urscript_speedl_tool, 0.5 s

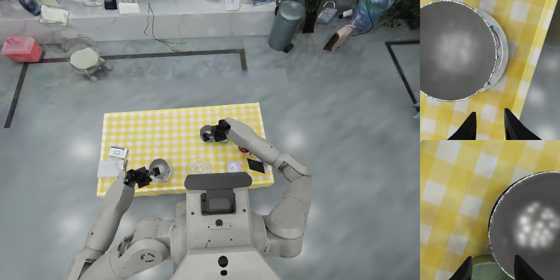R 41 1258 488, -26 97 -1, -38 -9 92, 35. L -340 1226 229, 22 96 17, 33 9 -94, 24. Camera 1361, 1 94 35, 100 -1 0

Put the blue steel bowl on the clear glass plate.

speedl(in_tool([-0.003, -0.009, 0.081, 0.00, 0.00, 0.00]), a=5) # right
rq_move(162) # right
speedl(in_tool([0.000, 0.000, 0.000, 0.00, 0.00, 0.00]), a=5) # left
rq_move(184) # left
